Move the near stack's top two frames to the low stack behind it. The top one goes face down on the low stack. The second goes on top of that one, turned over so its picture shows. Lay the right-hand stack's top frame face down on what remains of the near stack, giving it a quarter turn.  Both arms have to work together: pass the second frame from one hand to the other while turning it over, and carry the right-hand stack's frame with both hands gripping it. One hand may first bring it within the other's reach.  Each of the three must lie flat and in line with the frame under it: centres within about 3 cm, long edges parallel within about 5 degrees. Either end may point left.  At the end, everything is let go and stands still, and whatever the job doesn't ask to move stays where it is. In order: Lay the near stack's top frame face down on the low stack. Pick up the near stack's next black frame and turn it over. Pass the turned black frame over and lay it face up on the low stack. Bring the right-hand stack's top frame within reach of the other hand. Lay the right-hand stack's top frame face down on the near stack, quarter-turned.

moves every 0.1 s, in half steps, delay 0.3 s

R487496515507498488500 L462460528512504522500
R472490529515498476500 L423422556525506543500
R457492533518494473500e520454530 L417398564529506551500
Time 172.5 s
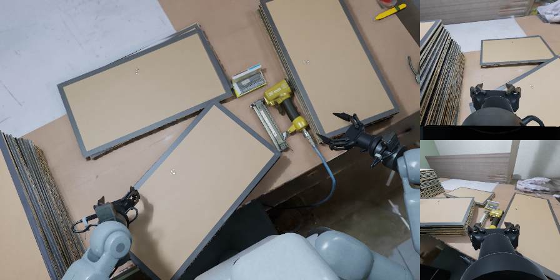C577 R591798335439557555566499575090e651764203 L427800280481583552594500535089e396724165

R454498532520494472500e523442534 L420396559526506549500
R457516527518494471500 L427386555526506549500
R455516525518492471500 L431384548526506547500e510468498
R454518523518492473500e518460547 L442376541524506550500e513462495
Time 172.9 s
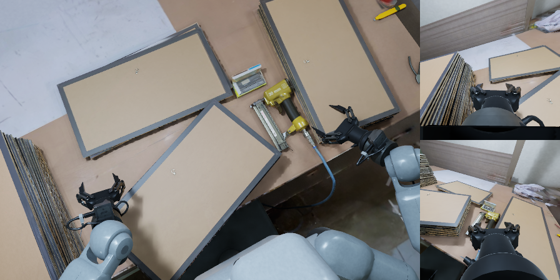C577 R586796342450560562564477573090e653760208 L410781293458561567591526533089e397722165

R454520522519490475500e516452550 L444372534522504550500
R456526513519488475500 L458368529524506548500
R460524512519488477500 L463366524524506548500
R465520507520488479500 L475364516522504550500e516468490
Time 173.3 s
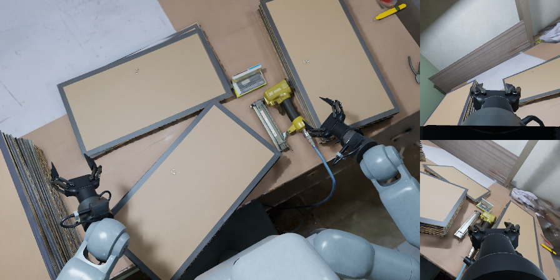C577 R579799349460559570554454570090e657753216 L397754302445528579578551536089e399718164

R470518503521488478500e506464534 L482362513522504550500e520458491
R476516495522488480500e503460520 L497358505522506550500
R481518488520488481500 L502360500522506550500
R489512482520488483500 L517358494523508552500
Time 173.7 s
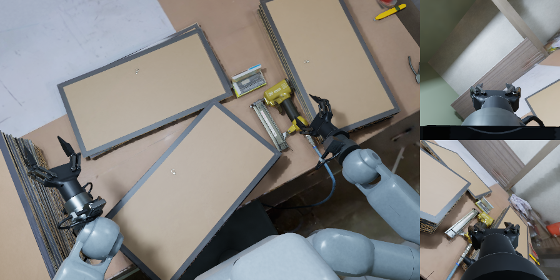C577 R574801352464554576542436565090e658748222 L393729306444497583560568542089e400715163

R492508477522486482500 L524362488523506552500e520470483
R503508470522486482500 L536366481523506552500e524466482
R506508464521486485500 L548368476522506556500
R510506456519484485500 L560378469521506559500
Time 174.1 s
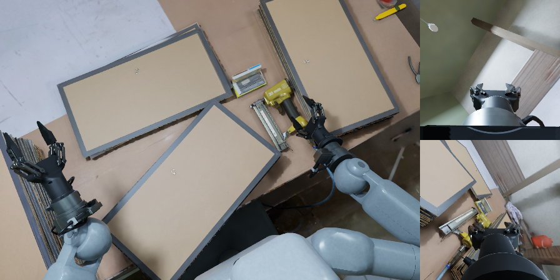C577 R570801350464543583524418552090e658741222 L397695306460459582530579554089e404710159

R508506449517482486500 L568384465519508561500
R511506444515482486500 L581398462520508563500
R510508438513480485500 L587408458520506565500
R507508435511478485500 L599430457516508566500
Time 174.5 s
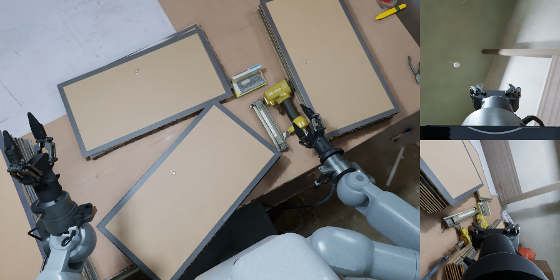C577 R569800343457533584509409541090e656734217 L409672301485437576503577564089e407705156

R502506432507476488500 L598442454515508568500
R498508433502474489500 L596466454513508569500
R496508433498474490500 L592480455513508569500
R490506434498474490500 L585500459511506569500
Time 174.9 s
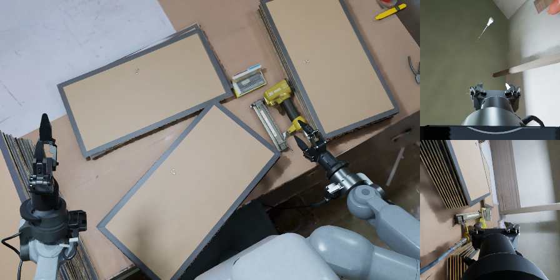C577 R567800329445529578494405531090e652725208 L431655292525430567473562574089e413700152

R487508437496474491500 L577512461511504569500
R483512438492472494500 L561528464509502570500
R479512439490472494500 L549536465509500570500
R476516442489472497500 L526544471507498570500
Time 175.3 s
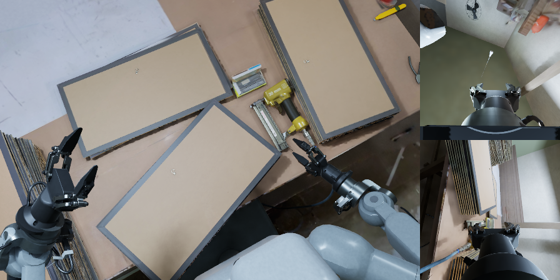C577 R563801313430534563481406530090e647716204 L454655282566452558450531581089e420694149

R469518442487470497500 L514550474505496571500
R464524445487470499500 L492552477504494569500
R461528448485470499500 L480552476505494571500
R458534453485470499500e525494593 L459548477503492571500e520490491
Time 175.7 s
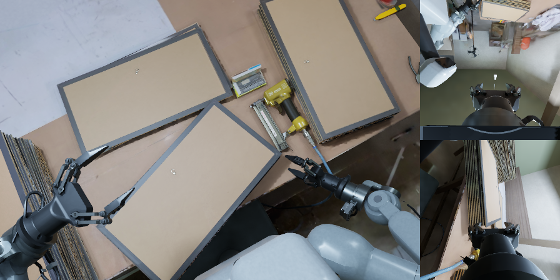C577 R558804301420539546473409532090e646711206 L462664277581485557443502582089e426689148

R454536456485468499500e525496609 L448542473503492571500e516496490
R450542457484468500500 L438528466506496568500
R449544461486470501500 L431524463507498570500
R468526477492482502500 L458508479504498540500
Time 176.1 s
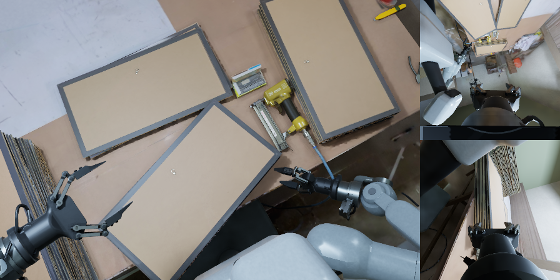C577 R549810290413544521465413534090e650712221 L454679271573533560449468579089e433684146

R486508491496492501500e502504534 L488494495502498510500
Re497494515
hold
hold
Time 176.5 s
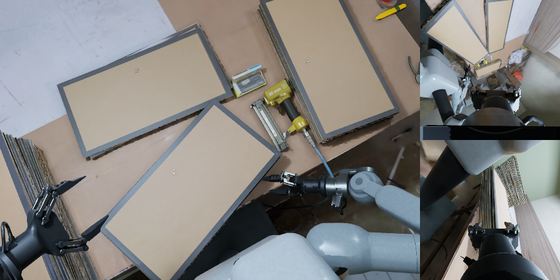C577 R543816285411544507461415534090e654715235 L446682266559552562461451578089e437682145

hold
R472522511
R442544522
R452542506
R480532493
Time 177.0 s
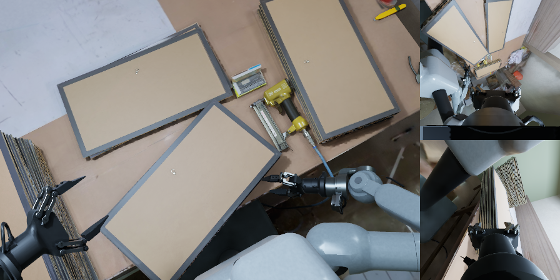C577 R542818287411545508460415534090e654717239 L446682266559552562461451578089e437682145

R497530497
R500528498
R500518498
R505516497
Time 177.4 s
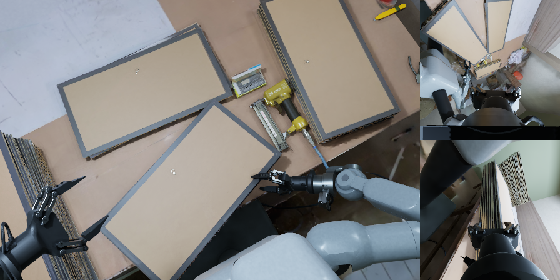C577 R536825288410544507461415535090e656724249 L446682266559552562461451578089e437682145

R507516496
R507516496
R507514496
R507514496
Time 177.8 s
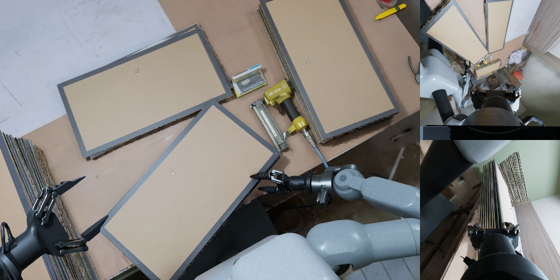C577 R534825289410542507462414534092e656725251 L446682266559552562461451578089e437682145

R507514496
R507514496
R507514496
R507514496
R507514496
R507514496
R507514496
R507518496
R507524496
R511528495
R519532493499500494500
R525534494500502492500
R531534492500502490500
R543534490498502490500
R552534487497502488500
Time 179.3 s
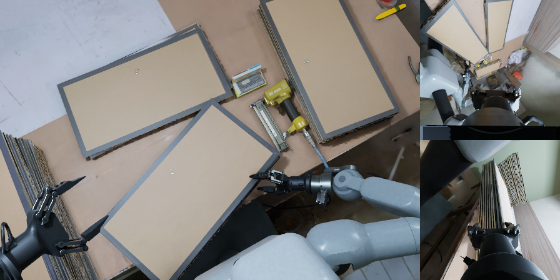C577 R534825289409540507464413534093e656726252 L446682266559552562461451578089e437682145

R557534488499504488500
R558532492499506488500
R560532492499506488500
R560532492499504488500
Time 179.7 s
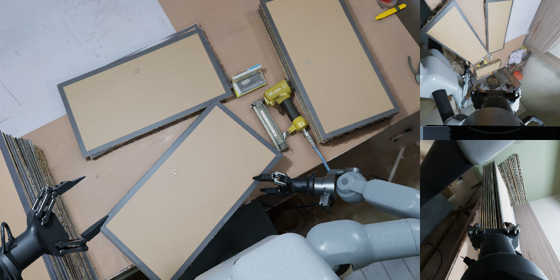C577 R538825287409540508465412533093e656724250 L446682266559552562461451578089e437682145

R560532494499506488500
R560532494499506488500
R560532494499506488500
R560532492499504488500
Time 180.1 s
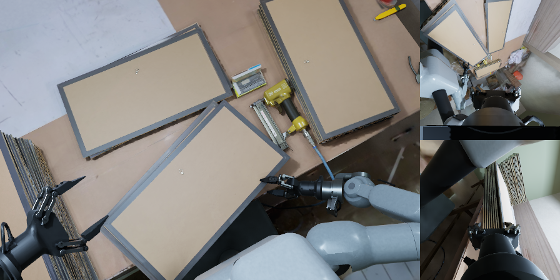C577 R543825286409541511465413533092e655721246 L446682266559552562461451578089e437682145

R560532492499504488500
R562530491499506488500e490474492
R556522493499506488500e487468491
R548516493499504486500
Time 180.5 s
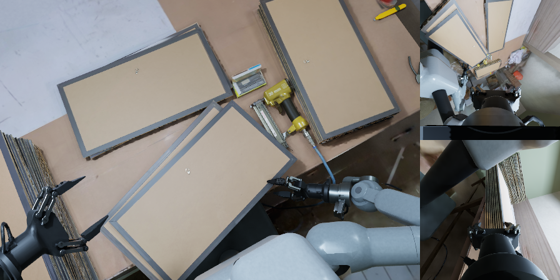C577 R549825284410541513465412533093e654717242 L446682266559552562461451578089e437682145

R540504494499502488500
R532492496498502492500
R520494499
R508498500
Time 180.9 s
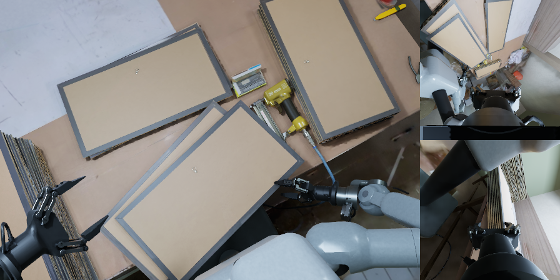C577 R555825283411544515463413534092e653713240 L446682266559552562461451578089e437682145

hold
hold
R501478498509498510460
R501454496517494520460
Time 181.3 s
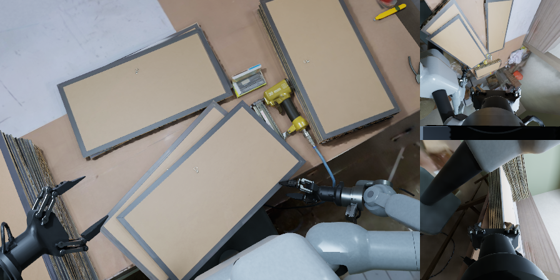C577 R558825283413546516461415535091e651710237 L446682266559552562461451578089e437682145

R488464495518496522466
R473478490518496522485
R452488481518494524495e521554542
R443496479519494526500e521566559
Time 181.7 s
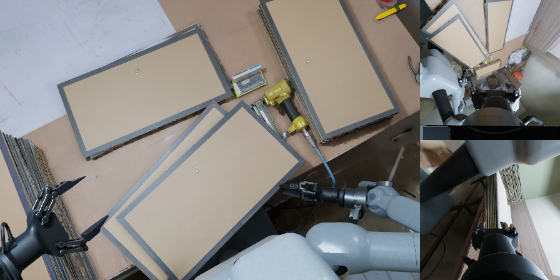C577 R558818282408535517470408525051e653713237 L446682266559552562461451578089e437682145

R436500472517492527500
R434502473517490527500
R428502483514490525500
R424502492513492521500
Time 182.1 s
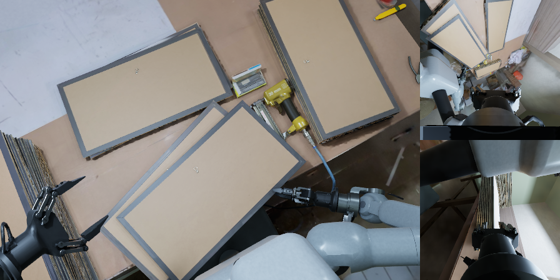C577 R549816279403518518484402511046e655722244 L446682266559552562461451578089e437682145

R450500496507494513500
R480500493499494504500
hold
hold
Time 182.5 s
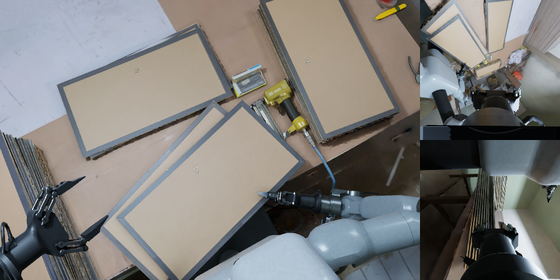C577 R537816277401501515499400500046e656737260 L446682266559552562461451578089e437682145

hold
R498502500500500500460
R498502500500500500460
R498500500500500500467
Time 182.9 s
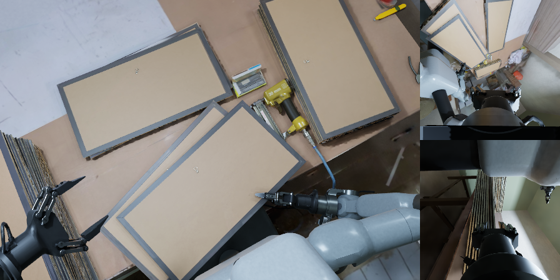C577 R535816277401500514500400500046e655739263 L446682266559552562461451578089e437682145

R498500500500500500486
R498502500500500500491
R498502500500500500491
R498502500500500500491
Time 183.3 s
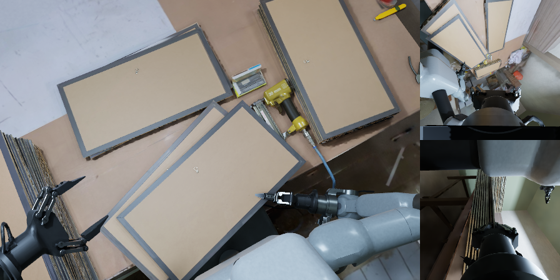C577 R535816277401499514501400500010e655739263 L446682266559552562461451578089e437682145

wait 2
R500490500501500504491
R500478500502500508491
R500452498501500506491
R498426499
R476406528499506504491
R457404554499510504491
R443420570499510504491
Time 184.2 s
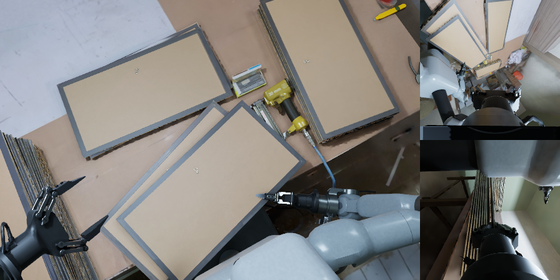C577 R535812276401499513501400501010e656737260 L446682266559552562461451578089e437682145

R432440574497508503491
R429464579496508501491
R424472576495504503491
R422480577495502503491
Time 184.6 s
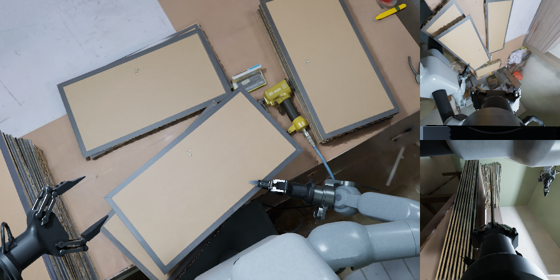C577 R527801289402501520499400505010e657733251 L446682266559552562461451578089e437682145

R422482577497502503491
R422480577496504501491
R420476577496504499491
R418470576496504499491
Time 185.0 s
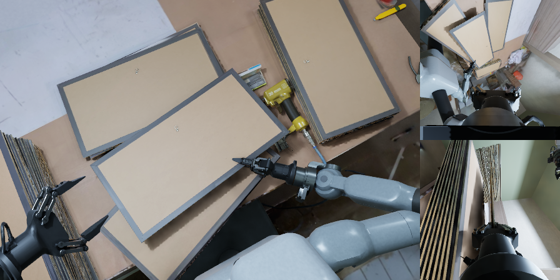C577 R514801306404506526497401512010e656741262 L446682266559552562461451578089e437682145

R418468576496506499491
R416468576496506499491
R416470576496504499491
R416472576496504499491
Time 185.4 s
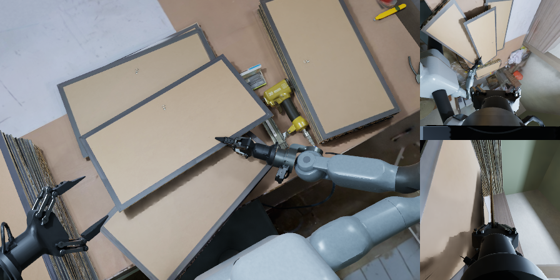C577 R499801326407514533493402520010e648748280 L446682266559552562461451578089e437682145

R416474578495506497491
R414474579495506497491
R412474577495506497491
R414482579495508497491
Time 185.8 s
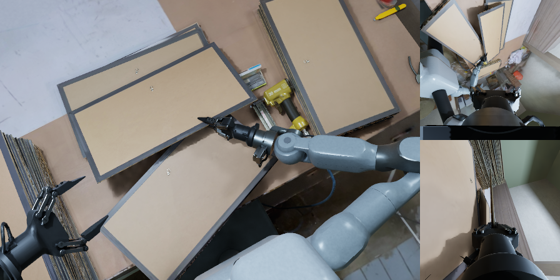C577 R485802343410522537489405528010e636751296 L446682266559552562461451578089e437682145

R416492578495508497491
R443496545
R470496511
R489502498
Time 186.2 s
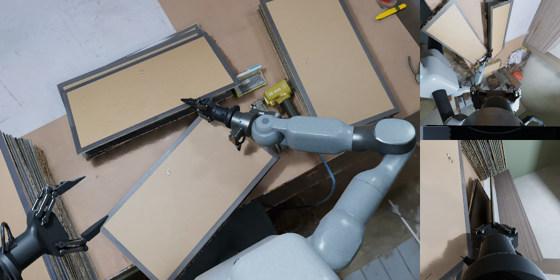C577 R471805360414530542485408536010e624753308 L446682266559552562461451578089e437682145

R494504499
R496500499
R497496497
R497496497
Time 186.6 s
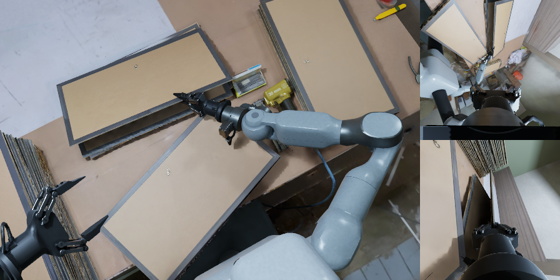C577 R468806362414529542486407535010e618754311 L446682266559552562461451578089e437682145

R497496497
R497496497
R497496497
R497496497
R497496497
R498496499
R498496499
R498496499
R498496499
R498496499
R499504494486498493540
R502514489470498485540
R505510495469500483540
